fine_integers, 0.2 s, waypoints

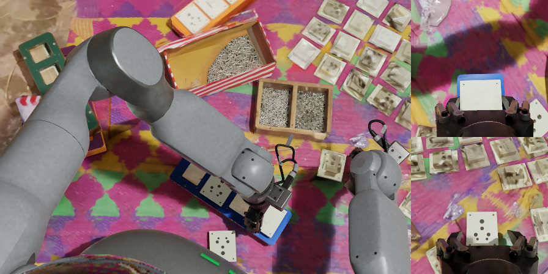R 616 -182 55, 40 -9 -91, -21 -98 0, 83. L 361 -26 73, 0 -28 -96, -100 0 0, 75. Camera 118 -9 1304, 25 17 -95, 55 -83 0
61559,-18237,5534,30077,-3206,6428,8304,36086,-2628,7310,20706,-20726,2937,7511

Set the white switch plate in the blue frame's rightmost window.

61557,-18244,5532,30063,-3184,6418,8288,35905,-2577,7185,20686,-20727,2927,4932
